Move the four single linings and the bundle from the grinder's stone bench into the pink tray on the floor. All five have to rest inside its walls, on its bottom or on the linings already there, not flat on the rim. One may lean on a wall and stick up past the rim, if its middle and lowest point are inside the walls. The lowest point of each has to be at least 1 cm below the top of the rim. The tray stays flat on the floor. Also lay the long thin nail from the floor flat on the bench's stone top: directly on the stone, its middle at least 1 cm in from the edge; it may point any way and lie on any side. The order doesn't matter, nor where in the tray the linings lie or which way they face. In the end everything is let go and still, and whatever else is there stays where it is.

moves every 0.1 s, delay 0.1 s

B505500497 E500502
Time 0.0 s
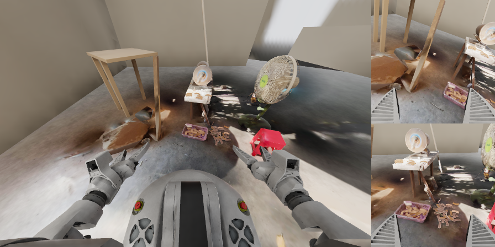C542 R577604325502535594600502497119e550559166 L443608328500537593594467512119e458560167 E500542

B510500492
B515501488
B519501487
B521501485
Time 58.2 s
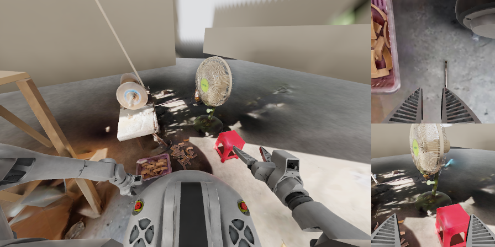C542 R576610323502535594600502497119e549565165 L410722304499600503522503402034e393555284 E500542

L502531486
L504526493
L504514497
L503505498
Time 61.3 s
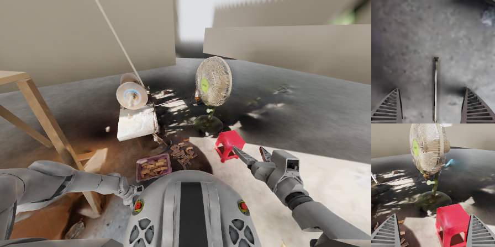C542 R576610323502535594600502497119e549565165 L408748298500600501525501403108e407577285 E500542

hold
L501500500500500500460
L501500499500500500460
L500500499500500500460
L497499501500500500460
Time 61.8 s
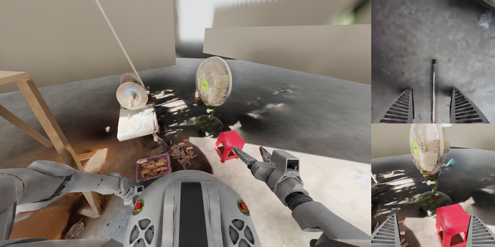C542 R576610323502535594600502497119e549565165 L409748297501600501525501403061e406577285 E500542

L497499501500500500460
L498500500500501500466
L499500501500501501483
L498500500
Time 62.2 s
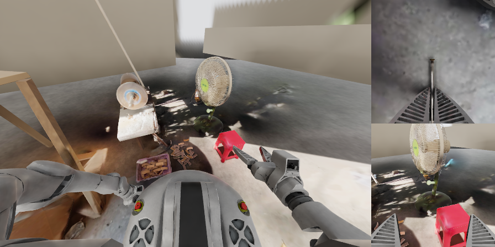C542 R576609324502535594600502497119e549565165 L409748298501600501526501403004e406577285 E500542

L498500500
L498500501
hold
hold
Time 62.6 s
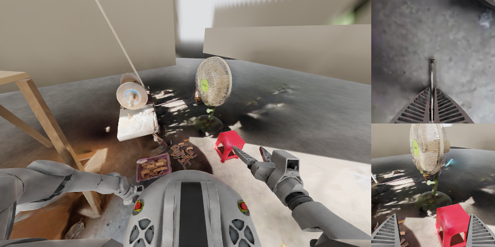C542 R576609324502535594600502497119e549565165 L409748298501600501525501403004e406577285 E500542

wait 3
L500501499500500500509
hold
L500501499
L500502499
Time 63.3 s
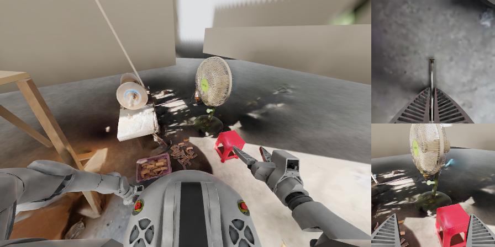C542 R576609324502535594600502497119e549565165 L408748298500600501525501403004e407577285 E500542

L500502499
L500502499
L500502499
hold
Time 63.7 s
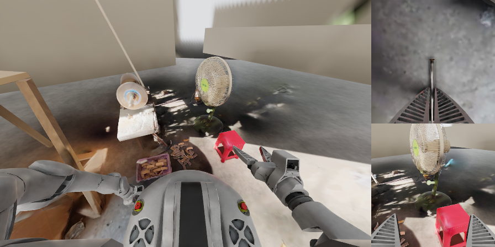C542 R576609324502535594600502497119e549565165 L408748298500600501525501403005e407577285 E500542

hold
hold
hold
hold
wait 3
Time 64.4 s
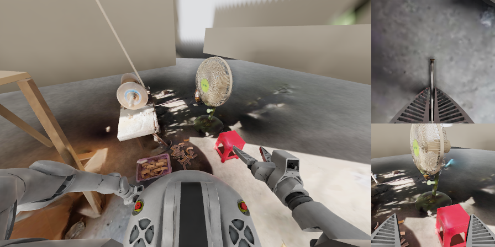C542 R576609324502535594600502497119e549565165 L408748298500600501525501403005e407577285 E500542

hold
hold
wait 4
L500501499500500499490
hold
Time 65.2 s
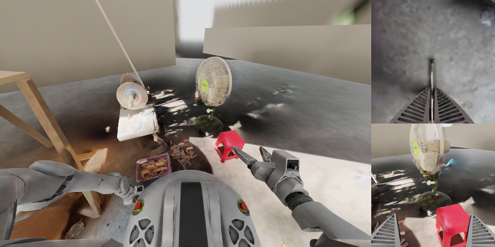C542 R576609324503535594600502497119e549565165 L408748298500600501525501403004e407577285 E500542

hold
hold
hold
L501487500
L501472500
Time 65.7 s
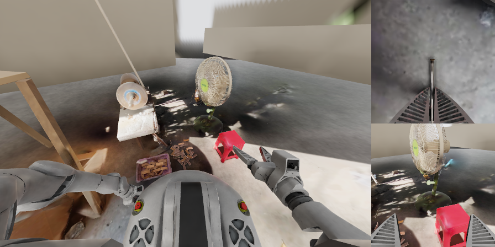C542 R576609324502535594600502497119e549565165 L409748297501600501524500403004e406576285 E500542

L500452506
L501440510501499501496
L507438520502498502496
L514440526502498502496
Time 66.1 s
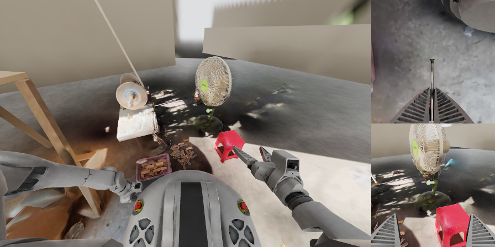C542 R576610324502535594600502497119e549565165 L411729298500600500524500403004e395561284 E500542

L522445532501499503496e488472497
L526449535501500503496e495480503
L528454528501500503496
L530453532501499503496
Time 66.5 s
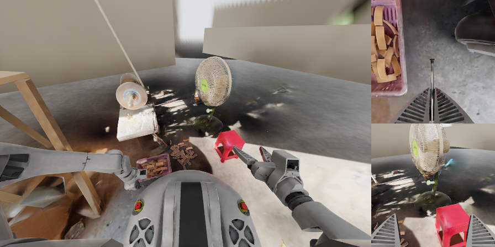C542 R576610323502535594600502497119e549565165 L420707310496600502525503403004e391550284 E500542

L532452536501499503496
L533452535
L531450533501500502496
L529448532
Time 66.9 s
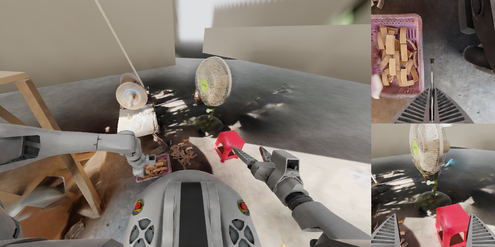C542 R576610323502535594600502497119e549565165 L432688323492600503526505404004e395543292 E500542

L525446528500500502496
L521443528
L517440526
L514437524
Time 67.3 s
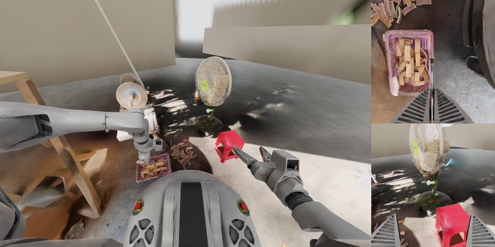C542 R576610324502535594600502497119e549565165 L441666333489599503527505404004e400533299 E500542

L511436522500500500496
L508432527e513444505
L505431530501499499496
L505433529
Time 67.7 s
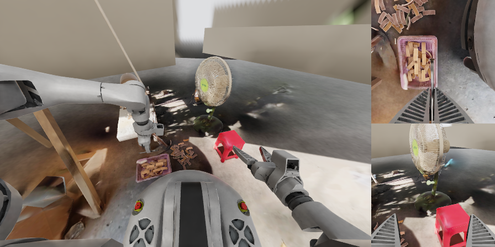C542 R576610324502535594600502497119e549565165 L444642340489599500527503404004e404514301 E500542

L495441540503500498496
L486449546503499498496
L477464553504498497496
L470479555505499496496
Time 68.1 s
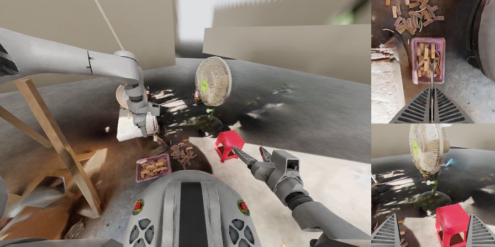C542 R576610324502535594600502497119e549565165 L440622354491600501529504404004e407499299 E500542

L466491550504498496496
L466497546504498496496
L471507538503498497496
L475513531502499497496
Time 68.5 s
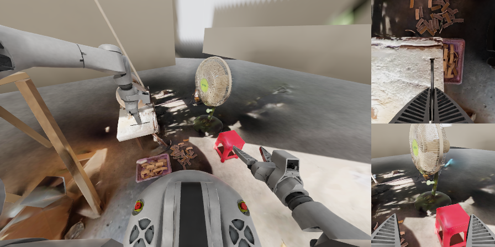C542 R576610324502535594600502497119e549565165 L426618375495600508532509406004e408499299 E500542

L485520519
L493524510e507512510
L499521504e506508508
L502515501
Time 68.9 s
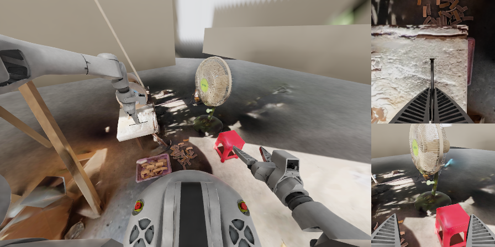C542 R576610324502535594600502497119e549565165 L420625382497600509533509406004e409504302 E500542

L503508500
L503504500
L503501500
L503501500
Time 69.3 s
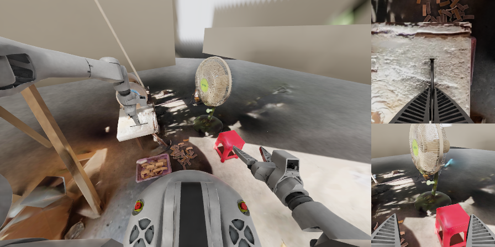C542 R576610324502535594600502497119e549565165 L419628382497600509532509406004e410505303 E500542

L503500500
L503500500
L502500500
hold
hold
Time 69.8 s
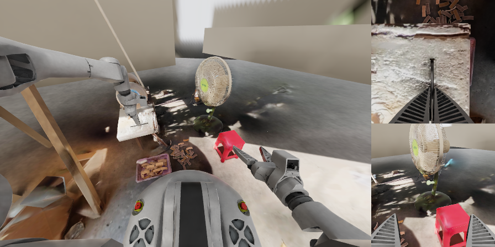C542 R576610324502535594600502497119e549565165 L420628382497600509532509406004e410505303 E500542

hold
L501500500500499500540
L501500500500499500540
L499501500500500500534
L499501500500500500512
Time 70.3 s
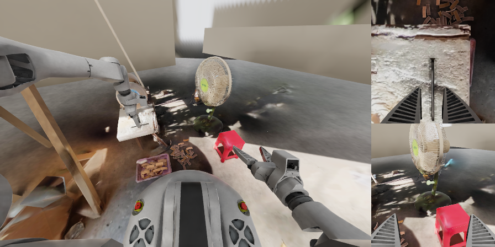C542 R576610324502535594600502497119e549565165 L420628382498600509533509406041e410505303 E500542

L500501500500500500505
hold
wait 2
L500489500
L500477499
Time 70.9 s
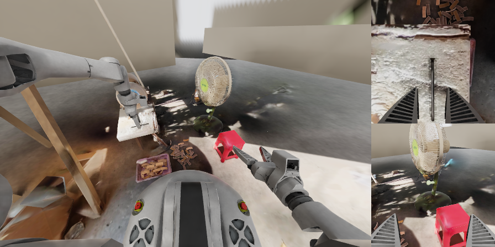C542 R576610324502535594600502497119e549565165 L421628382498600509533509406048e410504303 E500542

L502467491
L504463482
L508468471
L510475465
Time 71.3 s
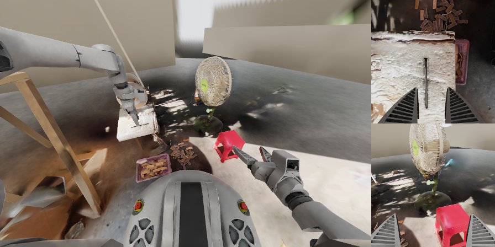C542 R576610324502535594600502497119e549565165 L423616376498600508532509406048e407498297 E500542

L510481466
L510483469
L508487476
L505491482
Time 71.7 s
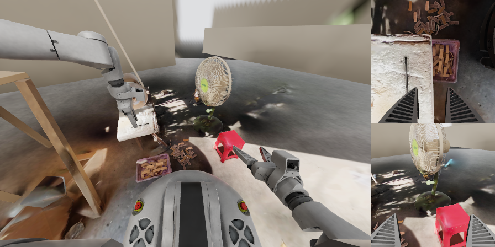C542 R576610324502535594600502497119e549565165 L427609363498600509532509406048e400493289 E500542

L502496490
L500498497e502494498
Le503495500
L500497503
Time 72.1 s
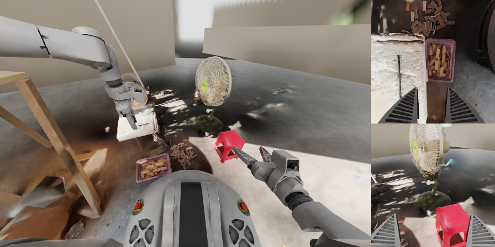C542 R576610323502535594600502497119e549565165 L428608359498600508533509406048e399492286 E500542

hold
hold
hold
hold
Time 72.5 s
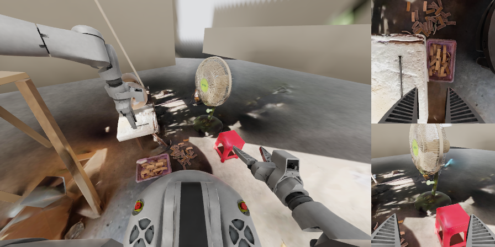C542 R576610323502535594600502497119e549565165 L428607360498600509533509406048e399491286 E500542

hold
hold
hold
hold
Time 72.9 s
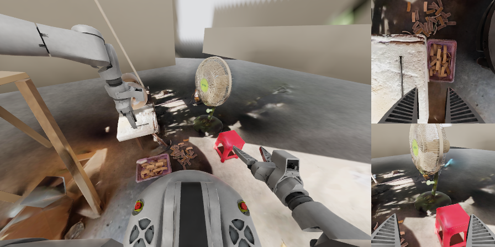C542 R576610323502535594600502497119e549565165 L428607360498600509533509406048e399491286 E500542

hold
hold
hold
hold
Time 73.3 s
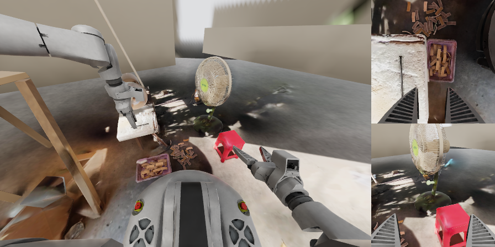C542 R576610323502535594600502497119e549565165 L428607360498600509533509406048e399491286 E500542

done
